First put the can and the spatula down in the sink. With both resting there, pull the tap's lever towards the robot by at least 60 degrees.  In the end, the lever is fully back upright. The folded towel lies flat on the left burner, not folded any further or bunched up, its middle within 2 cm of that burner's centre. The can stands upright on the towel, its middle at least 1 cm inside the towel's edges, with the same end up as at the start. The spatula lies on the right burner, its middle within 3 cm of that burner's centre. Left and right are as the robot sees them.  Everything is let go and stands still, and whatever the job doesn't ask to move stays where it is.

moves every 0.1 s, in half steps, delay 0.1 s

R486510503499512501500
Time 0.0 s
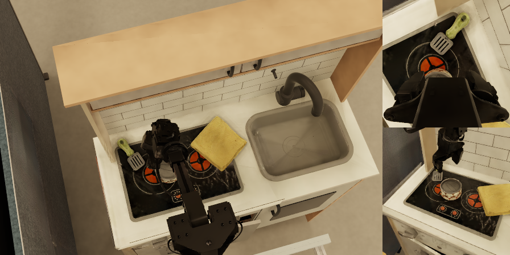C568 R481757343471595507481501402056

R476516516500524503500
R458528518503538511491
R445538520506548517491
R445536517506544517486
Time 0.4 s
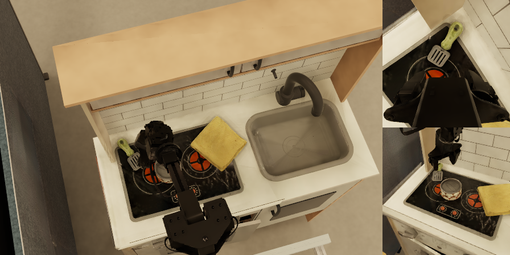C568 R474760345466593516457500410048

R451536512506538514491
R466532512505526510494
R478530512502514507500
R492518512502508504500
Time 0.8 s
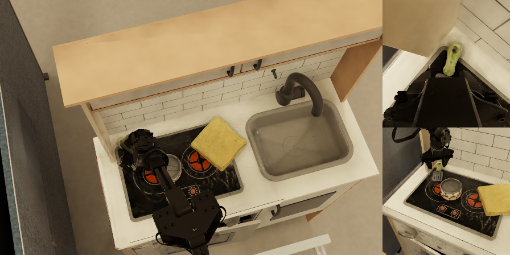C568 R467766345463590524442498419039

R500506511
R503498511
R503498511
R502496513
R502496513
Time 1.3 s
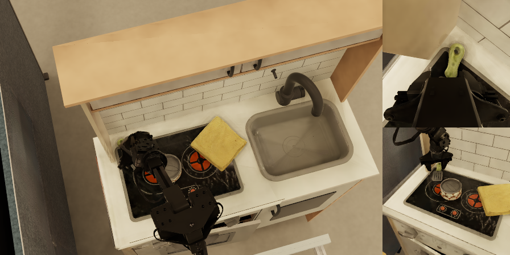C568 R466768345462589524440496420039

R503498508
R503500506
R502500504
hold
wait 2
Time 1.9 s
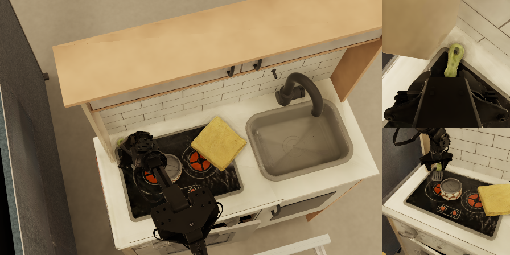C568 R466768345463589524440497420039

hold
R497508503
R493516504
R492524506
R490526505
R493522504
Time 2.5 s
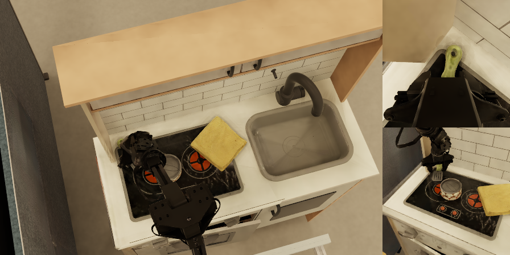C568 R466772347463589525439497421039

R492518503
R492512500499500499462
R494504500500500500462
R497500497500498500468
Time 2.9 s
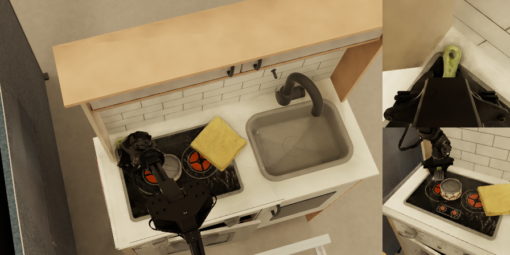C568 R465774348463590525438497421032

R497500497500498500468
R497500497500500500468
hold
hold
hold
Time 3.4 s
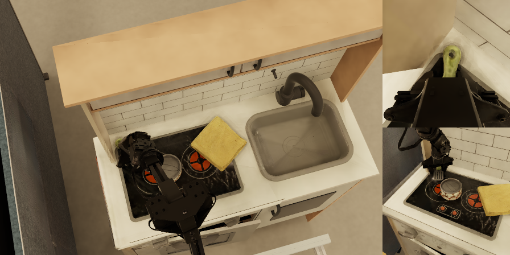C568 R464774348463589525439497421032

hold
hold
R500500500500500500514
R500498500500500500505
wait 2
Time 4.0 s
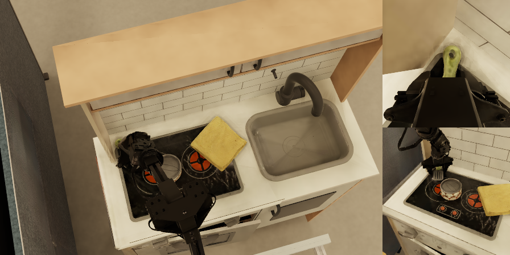C568 R464774348463589525439497421039

hold
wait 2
R495500506504500504500
R490500510507500510500
R492500509507500510500
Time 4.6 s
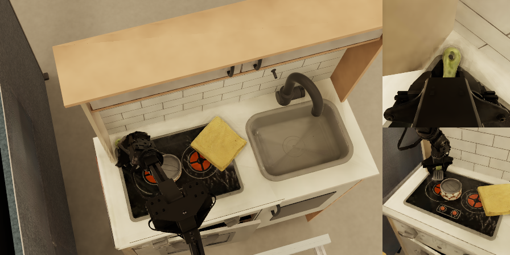C568 R463774348461588527439497421037

R495504506506500508500
R499506504502502504463
R501506501499502501463
R501504499497500500477
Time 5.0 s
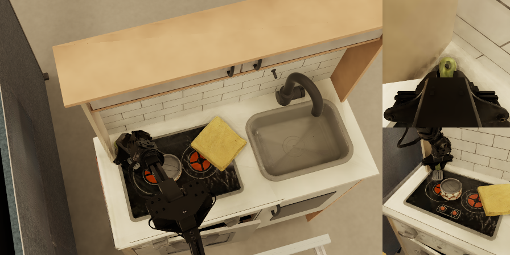C568 R462773350456584531440498420022

R504506498499500499481
R503506500499500499481
R503504500497502500481
R504504498
R501504499
R501504499
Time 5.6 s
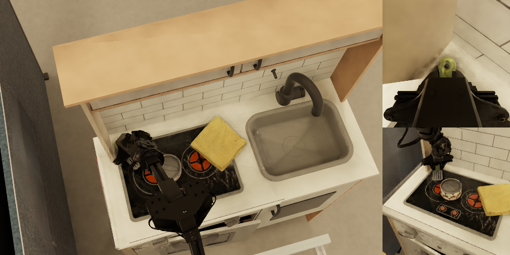C568 R462773350456584531439498421020

hold
R506484500
R510468501
R529442508
R546428510
R583436517506504503490
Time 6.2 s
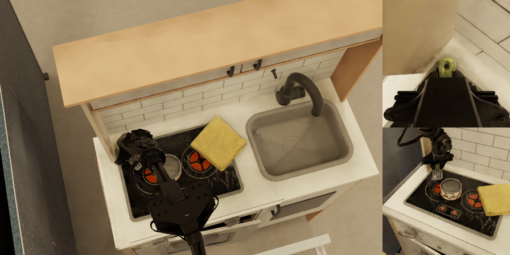C568 R464769350457586528441496420020

R608454516506504503490
R629478514501506501490
R638486517501508501490
R639492515501508501490
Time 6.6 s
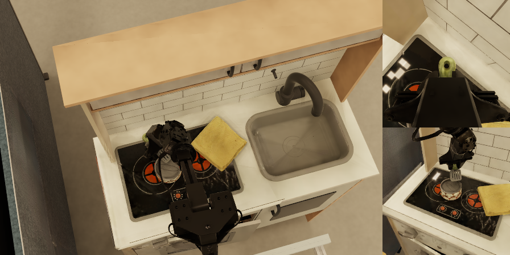C568 R487764352457586528442498418020

R639494512501508501490
R640492511503508503490
R639494512503508503490
R642494515503510500490
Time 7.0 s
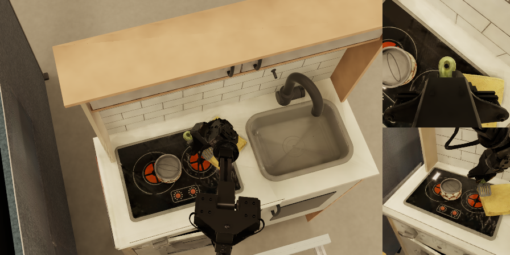C568 R508764353456585528442497418020

R641498514503508500490
R639500510503506500490
R640504508
R621522509
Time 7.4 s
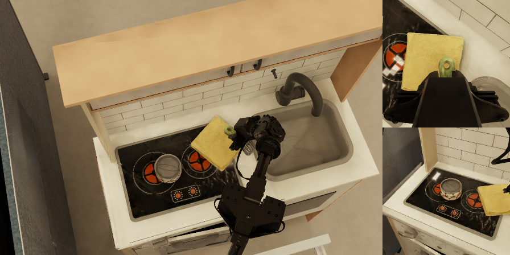C568 R533764356455584530441497420020

R602540508
R565568506
R541586509
R520590508
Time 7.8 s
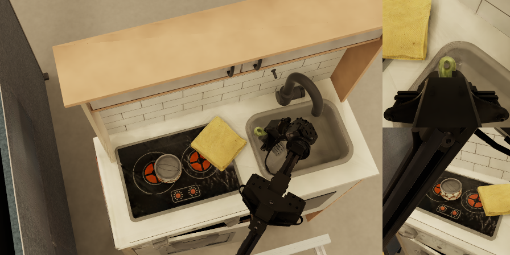C568 R549773358456584530440497420020

R513582509
R507558507
R509538508
R506524508
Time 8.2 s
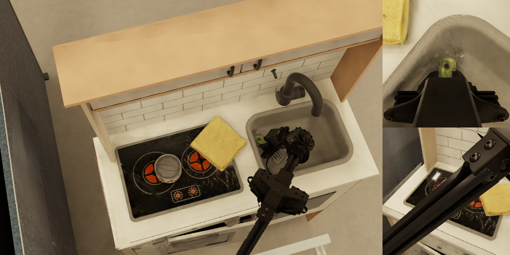C568 R551788358455584529440496420020

R506518508
R504508507
R504502504
hold
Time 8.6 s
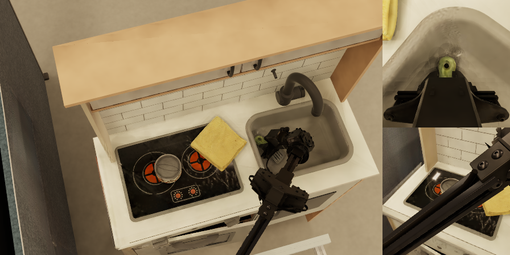C568 R552791359455584530440497420020

hold
R501502501500500500514
R501502501500500500514
R500502500500500500512
R502494504
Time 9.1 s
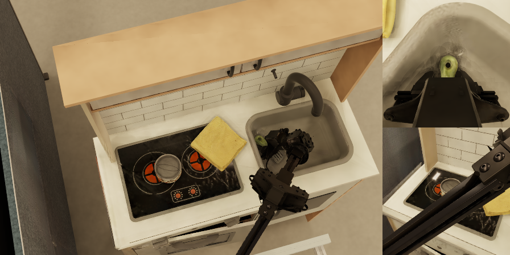C568 R551792359455584529440496420032

R502494504
R501494501
R503496503
R499482507499504499500
R495468511496504496500
R488444519493506493500
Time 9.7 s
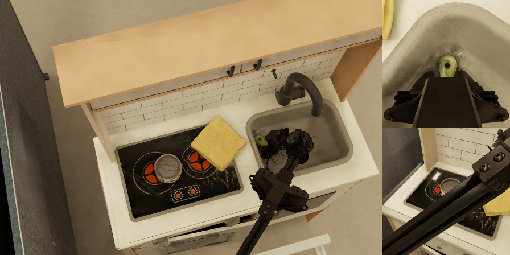C568 R552792359456585529438495422032

R484420529491508492500
R467402532488512489500
R457396528485518489500
R437414506483528492500
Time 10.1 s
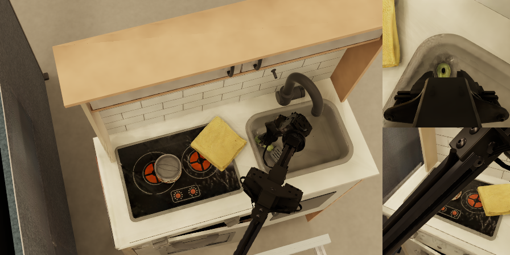C568 R550778363465590525428491431032

R420436486480538495500
R407462459477546495500
R398476445479552496500
R392480437479552496500
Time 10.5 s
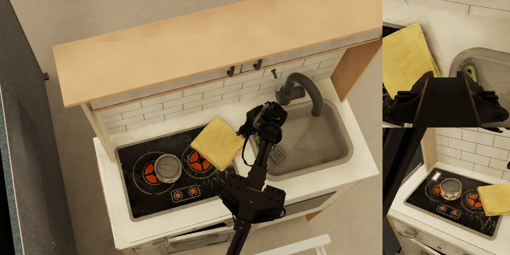C568 R534767356477595519407484467032

R392480437479552496500
R393482438483554495500
R393484436484552493500
R395484437487550493500
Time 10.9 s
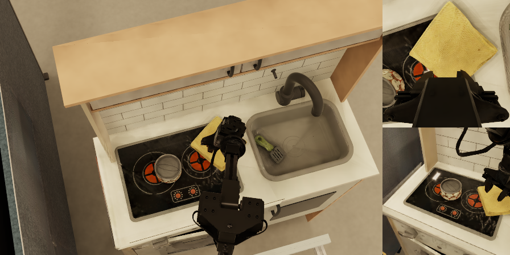C568 R518765344486598512401485509032

R396486438487550493500
R409490445487540493495
R423492453488530492495
R452504469491516492500
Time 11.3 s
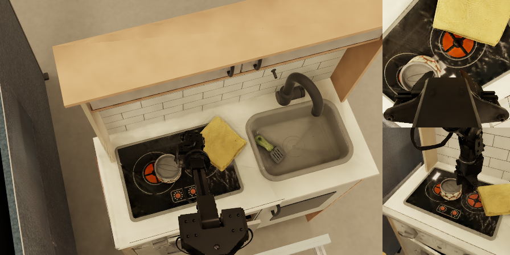C568 R500763334496600507412493546030

R475516480491502492500
R490514488494498495500
R497508492
R498506493
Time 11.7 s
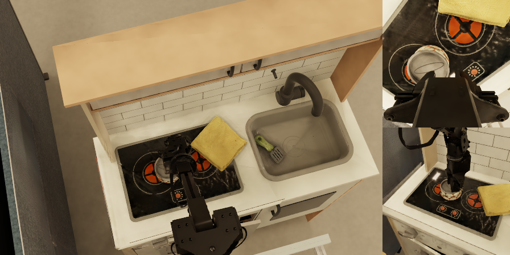C568 R495764331499600505414497550028

R500504494
R500504494
R500504494
R498502496
R498502496
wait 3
R501512499
R501526499
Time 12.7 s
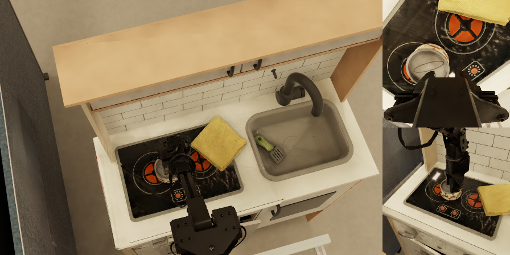C568 R495764330500600504413498550028

R500530500
R500528503
R500516503500500500472
R501506501501500501472
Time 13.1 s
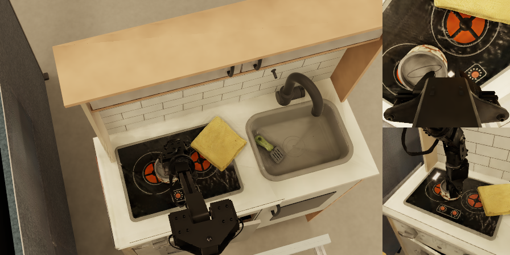C568 R495770330501600502413500550015

R500500503501500501485
R500500503501502501495
R500500503503502500495
R500500503501500501495
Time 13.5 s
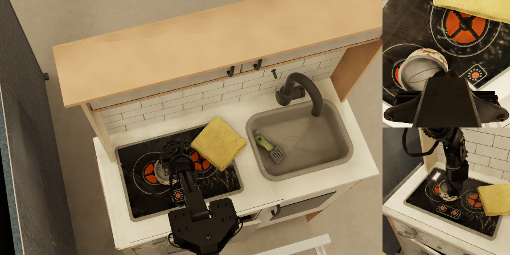C568 R495770330501600502413500550006

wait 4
R503482503500514500495
R509464503500526500495
R539456511503544500495
R566452518503558500495
R603468525501570499495
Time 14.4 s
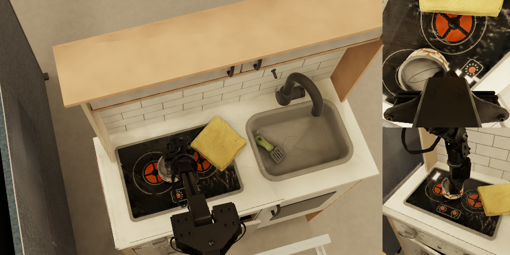C568 R498766330501600501426500567006

R624482529500574500495
R638490531501576501495
R641496531501578501495
R641500525497578500495
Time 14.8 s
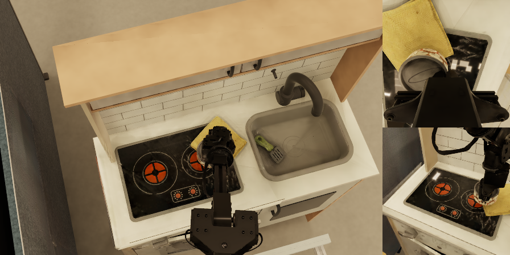C568 R519762335503600502465499594006

R638500525497578500495
R638500525500576500495
R639502524499576501495
R634508521499574501495
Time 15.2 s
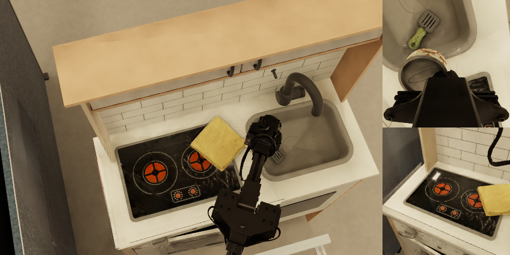C568 R543762342504600500517499599006

R627516520499572501495
R597546514499558501495
R572574508499544501495
R538590503499528504495
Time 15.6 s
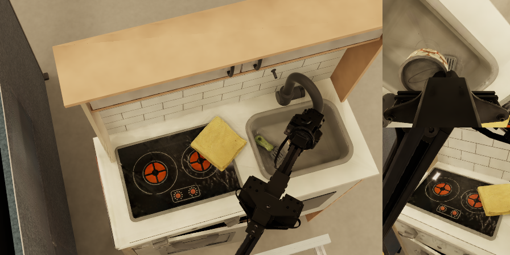C568 R564767347503600498558500581006

R521592501500520503495
R508572500499514501495
R506552500499510501495
R509532503501506501495
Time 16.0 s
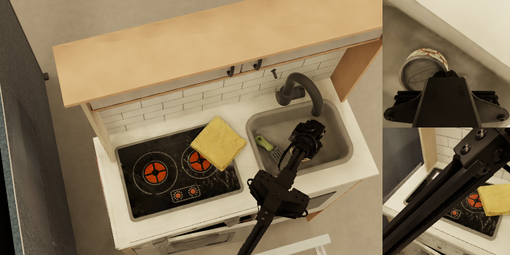C568 R567783347502600496567502574006

R509522503501506501495
R506510503
R504502501
R503498503
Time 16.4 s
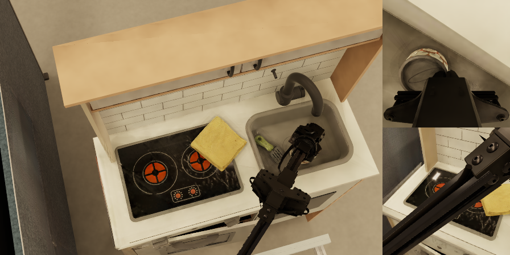C568 R568787347501600496569502572006

R503498503
R503496503
R503498503
R504496501
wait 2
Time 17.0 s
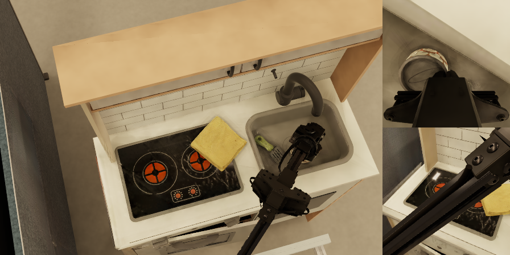C568 R568787348501600497570501572006

hold
R499500501500500500514
R500500500500498500514
R500500500499498499511
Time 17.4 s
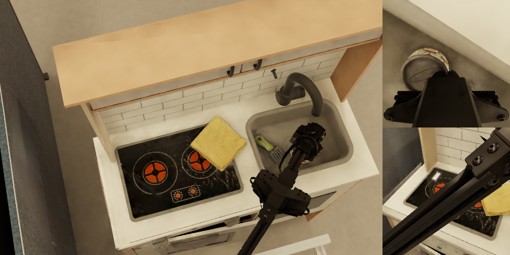C568 R568787348501600497570501571013

hold
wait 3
R497488500510504504500
R493474502523510508500
R495458506539516514500
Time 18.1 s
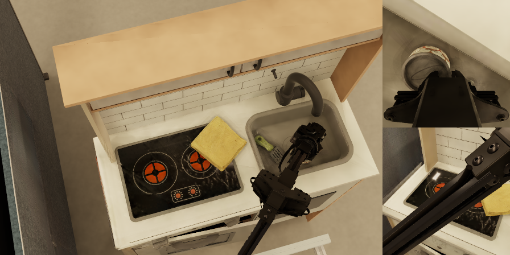C568 R567787349498600504572499569018

R502440513552522518500
R511442521557524521500
R511450527560524524500
R512460531560522526505
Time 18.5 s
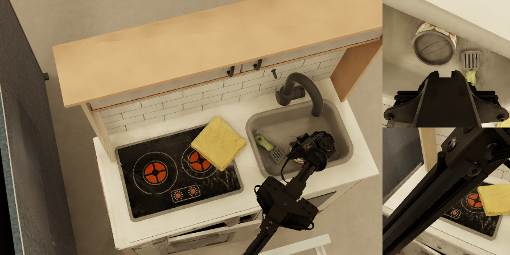C568 R566777354486591539581488557018

R511466532558520529505
R511466535558516532506
R508470532558514535500
R504478539556512536500
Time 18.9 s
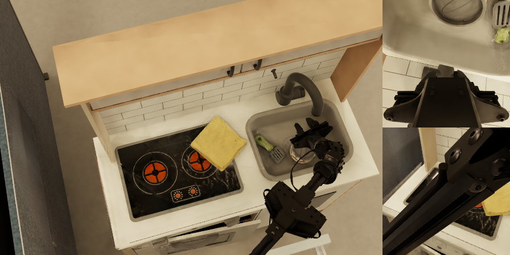C568 R568767362478560577591484538025

R506478547556510536500
R505478559552506532500
R502480568546504530500
R499486557533500523500
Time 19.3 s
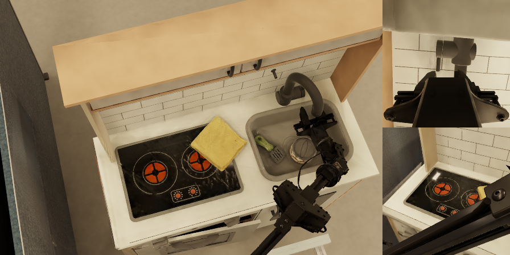C568 R572762372475520595596495526026

R487492546523496516500
R488496533517498511500
R494494524514500508500
R495498514506498505500
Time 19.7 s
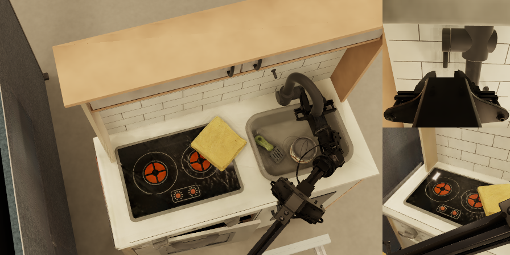C568 R572759380475501597597500525026

R493500507
R493500502
R496500502
R496500502
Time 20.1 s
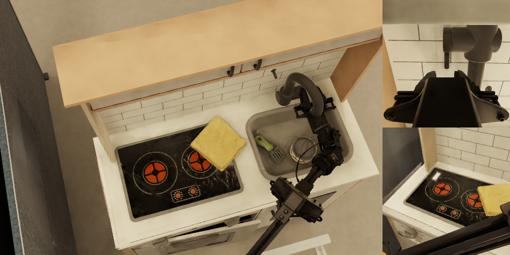C568 R572759381474499597597501526026

R496502502
R497500500
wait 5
R495498511
R489498520503500500500
R488496527
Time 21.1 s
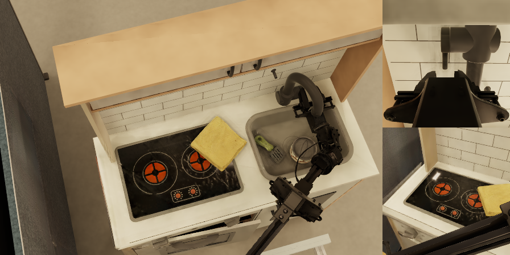C568 R571759382473498596596501527026

R487496529
R490500526501502501500
R494500521
R496500513
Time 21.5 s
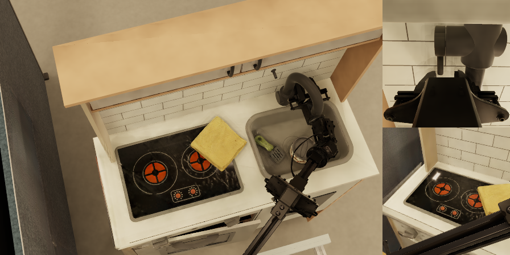C568 R568758386473496596596500527026

R496500507
R499502504
R499500504
R499500504
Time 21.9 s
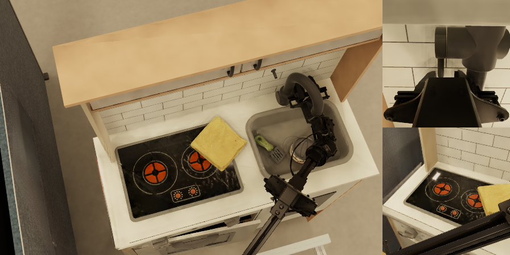C568 R568758387473496596596500527026

R497500503
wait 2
R501500499
R506500497
R504500498500500500495
R506500497500500500495
